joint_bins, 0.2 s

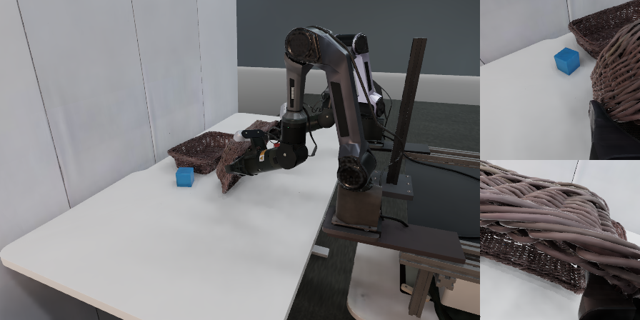R joints 59 117 -36 56 -66 -30, 333 -65 127, 94 14 -32, 23 -94 25, 13. L joints -10 108 -14 11 -64 11, 336 214 113, 85 -30 -44, -41 -90 -17, 16. Camera -13 976 505, 36 -84 -40, -92 -39 -1

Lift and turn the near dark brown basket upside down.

128 130 127 128 128 129 25 129 129 127 130 129 128 0
